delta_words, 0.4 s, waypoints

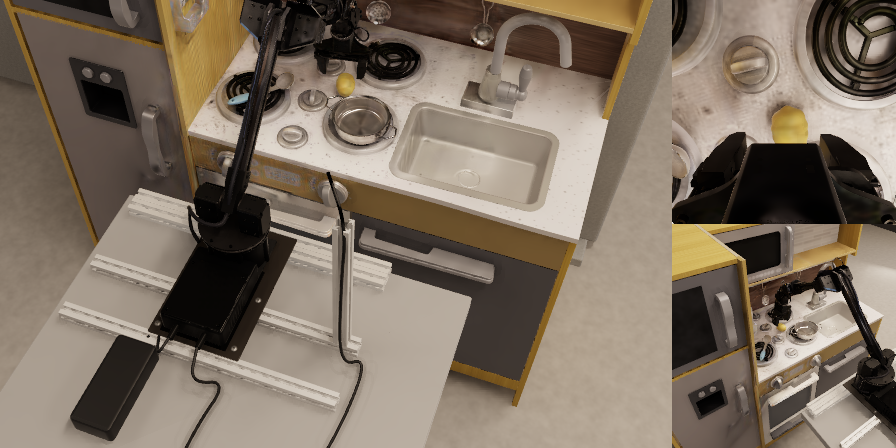R 12 1058 1157, 2 99 16, 98 1 -18, 56. Camera 1186, 0 79 61, 100 0 0

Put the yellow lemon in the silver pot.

R right 5 down 39 away 4 tipaway 1 tipright 1
